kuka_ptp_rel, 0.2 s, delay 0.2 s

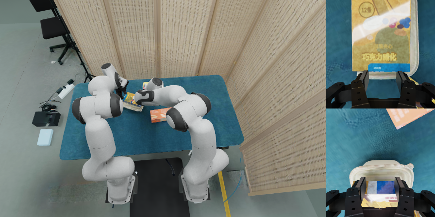R joints 27 28 5 -116 30 158 71, 559 111 106, 13 34 -93, -93 37 0, 42. L joints 4 28 1 -108 -15 132 82, 622 274 113, -3 -18 -98, -93 37 -4, 42. Camera -187 -4 1255, 51 -3 -86, -3 -100 2

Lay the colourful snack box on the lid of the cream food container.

R: PTP_REL {A1 -0.26, A2 0.80, A3 0.38, A4 0.14, A5 0.45, A6 0.67, A7 -0.61}
R: GRIP(42.7)
L: PTP_REL {A1 0.01, A2 0.62, A3 -0.06, A4 -0.18, A5 -0.13, A6 0.86, A7 0.24}
L: GRIP(42.7)
